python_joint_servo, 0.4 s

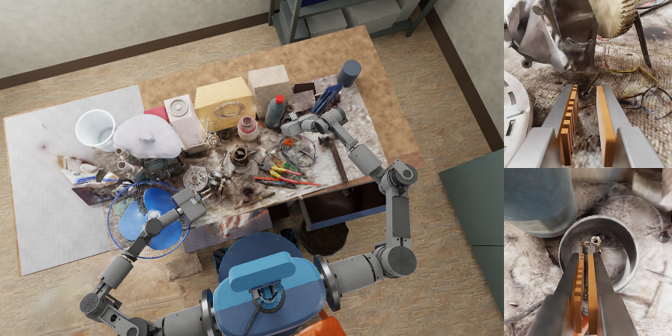R joints 11 66 -44 87 56 11, 623 -303 69, 45 15 -88, 18 -98 -8, 2. L joints 10 42 -92 -141 19 79, 434 127 26, 35 -84 -41, -93 -38 -1, 12. Camera 175 3 1348, 23 -7 -97, -28 -96 0
right.servo_j([0.199, 1.159, -0.762, 1.523, 0.981, 0.191])
right.gripper.move(0.002)
left.servo_j([0.181, 0.736, -1.603, -2.467, 0.339, 1.384])
left.gripper.move(0.012)

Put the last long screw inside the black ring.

right.servo_j([0.198, 1.153, -0.759, 1.531, 0.980, 0.177])
right.gripper.move(0.000)
left.servo_j([0.185, 0.742, -1.604, -2.457, 0.331, 1.377])
